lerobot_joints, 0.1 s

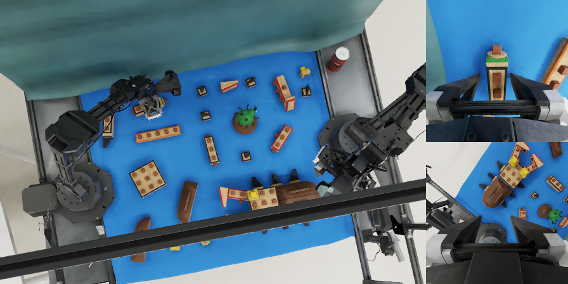R joints 31 -29 5 0 97 0, -135 -271 361, -12 20 -97, 75 66 4, 55. L joints 46 20 20 -3 50 38, 271 194 19, 0 0 -100, -98 -18 0, 55. Camera -193 47 1399, 20 -3 -98, -18 -98 0
{"right_j1.pos": 31.1, "right_j2.pos": -29.1, "right_j3.pos": 4.9, "right_j4.pos": 0.4, "right_j5.pos": 96.7, "right_j6.pos": -0.3, "right_grip.pos": 81, "left_j1.pos": 45.7, "left_j2.pos": 20.0, "left_j3.pos": 20.0, "left_j4.pos": -3.2, "left_j5.pos": 49.8, "left_j6.pos": 37.9, "left_grip.pos": 82}

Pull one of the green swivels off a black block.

{"right_j1.pos": 31.1, "right_j2.pos": -29.1, "right_j3.pos": 4.9, "right_j4.pos": 0.4, "right_j5.pos": 96.7, "right_j6.pos": -0.3, "right_grip.pos": 82, "left_j1.pos": 45.7, "left_j2.pos": 20.4, "left_j3.pos": 19.2, "left_j4.pos": -3.1, "left_j5.pos": 49.9, "left_j6.pos": 37.9, "left_grip.pos": 81}
